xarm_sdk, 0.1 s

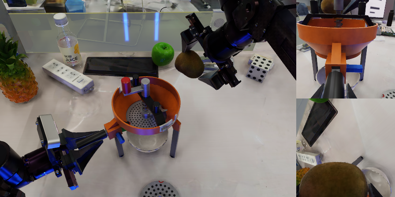R 502 -132 221, 42 36 -83, -63 -54 -56, 66. L 362 86 126, 47 -88 4, -88 -47 -1, 20. Camera 71 -26 604, 65 -1 -76, -1 -100 0
right.set_servo_cartesian([502.2, -132.5, 221.3, -146.2, 0.2, -49.6])
right.set_gripper_position(638)
left.set_servo_cartesian([362.3, 86.2, 126.5, -8.3, -87.9, 126.1])
left.set_gripper_position(197)

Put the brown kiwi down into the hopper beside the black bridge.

right.set_servo_cartesian([481.6, -113.0, 233.9, -148.3, 7.4, -58.3])
right.set_gripper_position(579)
left.set_gripper_position(0)
